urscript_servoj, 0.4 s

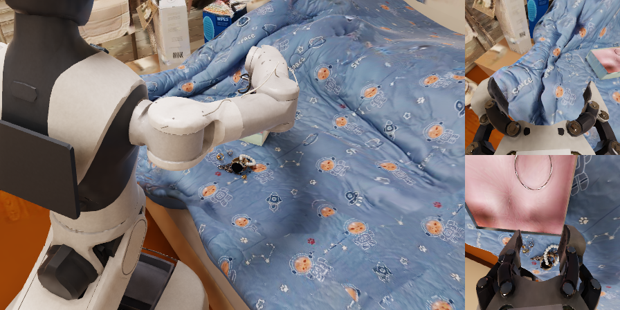R joints -11 -57 -6 -58 10 25 65, 558 -217 95, 14 14 -98, 1 -99 -14, 61. L joints 112 -81 -89 -123 78 -4 -26, 456 230 216, 95 -17 -25, -17 -99 3, 126. Camera -601 -613 1041, 68 28 -67, 38 -93 0
servoj([-0.2005, -1.0009, -0.1008, -1.0155, 0.1830, 0.4336, 1.1280]) # right
rq_move(132) # right
servoj([1.9500, -1.4152, -1.5540, -2.1489, 1.3567, -0.0654, -0.4609]) # left
rq_move(0) # left

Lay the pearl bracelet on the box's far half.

servoj([-0.2115, -0.8417, -0.0860, -1.1907, 0.2610, 0.4482, 1.2186]) # right
rq_move(131) # right
